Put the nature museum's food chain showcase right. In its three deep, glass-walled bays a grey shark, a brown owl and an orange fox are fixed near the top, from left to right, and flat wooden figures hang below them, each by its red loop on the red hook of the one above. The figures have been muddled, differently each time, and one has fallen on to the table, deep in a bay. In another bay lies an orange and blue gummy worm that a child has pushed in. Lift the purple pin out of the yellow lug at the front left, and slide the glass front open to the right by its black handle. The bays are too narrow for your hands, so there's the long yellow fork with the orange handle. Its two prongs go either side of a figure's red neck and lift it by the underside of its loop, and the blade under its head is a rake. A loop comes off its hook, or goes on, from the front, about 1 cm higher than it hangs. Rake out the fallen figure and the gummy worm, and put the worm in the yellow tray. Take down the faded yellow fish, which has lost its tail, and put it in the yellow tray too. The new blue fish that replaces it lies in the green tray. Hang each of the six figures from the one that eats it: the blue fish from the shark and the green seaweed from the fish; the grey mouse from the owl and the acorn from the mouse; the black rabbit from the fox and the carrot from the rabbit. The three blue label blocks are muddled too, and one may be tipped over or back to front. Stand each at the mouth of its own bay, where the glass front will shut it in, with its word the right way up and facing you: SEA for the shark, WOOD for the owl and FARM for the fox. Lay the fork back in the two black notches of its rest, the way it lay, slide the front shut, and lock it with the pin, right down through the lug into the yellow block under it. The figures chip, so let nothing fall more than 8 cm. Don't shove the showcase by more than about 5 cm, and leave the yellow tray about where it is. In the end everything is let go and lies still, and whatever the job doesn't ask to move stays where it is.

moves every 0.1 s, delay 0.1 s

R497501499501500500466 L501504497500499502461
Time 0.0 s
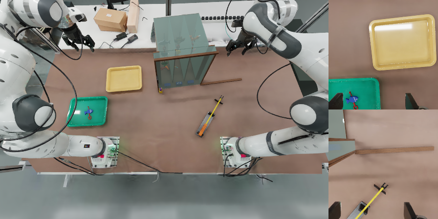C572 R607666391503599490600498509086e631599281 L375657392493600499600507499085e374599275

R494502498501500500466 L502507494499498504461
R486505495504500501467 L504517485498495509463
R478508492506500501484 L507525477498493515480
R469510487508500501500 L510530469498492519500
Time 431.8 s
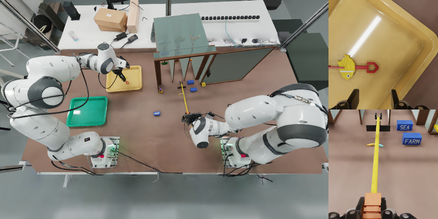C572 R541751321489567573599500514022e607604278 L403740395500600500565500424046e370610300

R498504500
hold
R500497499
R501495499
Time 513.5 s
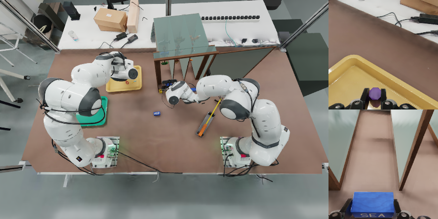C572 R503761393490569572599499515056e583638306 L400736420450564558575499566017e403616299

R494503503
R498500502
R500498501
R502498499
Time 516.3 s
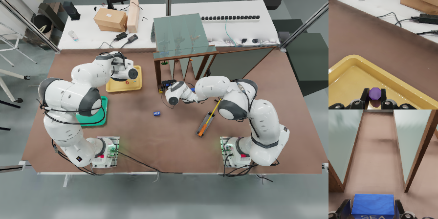C572 R501762394489568573599500515070e582639306 L400737419450564558575499566017e403616299

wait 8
R500496499
R500492498
R501480493
R502468489
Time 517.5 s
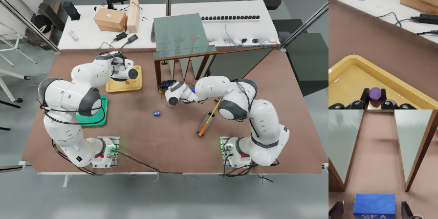C572 R500761393488568573599501515080e583638305 L400737419450564558575499566017e403616299

R503458480498500499500
R506453471496501498500
R505462460491501496500
R505473453487501495500
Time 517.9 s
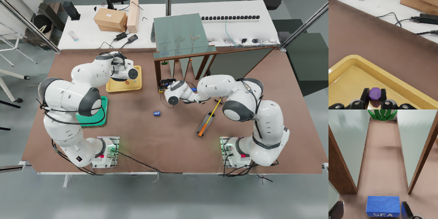C572 R498749388487569571599503516080e586632302 L400737419450564558575499566017e403616299

R503483449484501494500
R505491462488501495500
R504494463487501495500
R502496461485501495500
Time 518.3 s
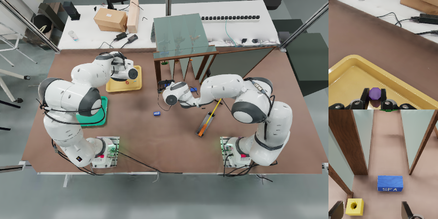C572 R496745375489578562599502515080e589625299 L400737419450564558575499566017e403616299

R500495456482500495500
R497492452481500495500
R496490451480500496500e508488492
R497491455482500496500
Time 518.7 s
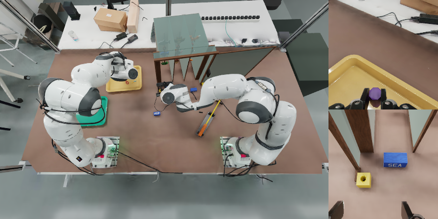C572 R494744363492587549599501515080e591623298 L400737419450564558575499566017e403616299

R495492455480500496500
R494493454478500495500
R495494464481499496500
R490494467480499497500
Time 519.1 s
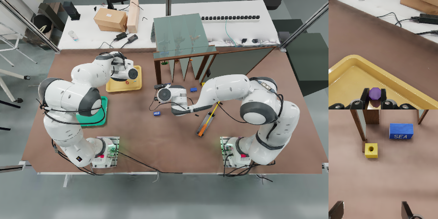C572 R492742349496595531599500514080e592621297 L400737419450564558575499566017e403616299

R486495466477499497500
R482498466473500497500
R476501467471500497500
R472506473470500498500
